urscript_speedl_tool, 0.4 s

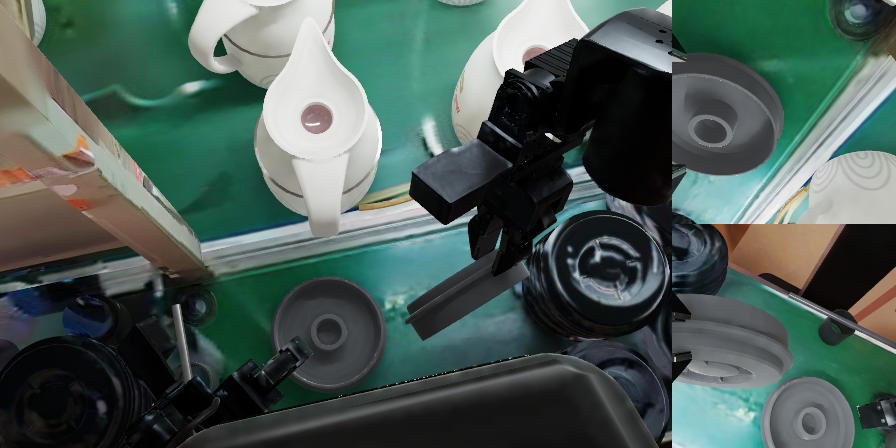R 165 710 146, -6 86 -50, -59 37 71, 20. L -61 845 38, 43 79 45, 60 -62 50, 69. Camera 938, 0 97 24, 100 0 0

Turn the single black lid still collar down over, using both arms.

speedl(in_tool([0.000, 0.000, 0.000, 0.00, 0.00, 0.00]), a=5) # right
rq_move(255) # right
speedl(in_tool([0.036, 0.125, 0.031, -0.25, 0.28, 0.81]), a=5) # left
rq_move(87) # left
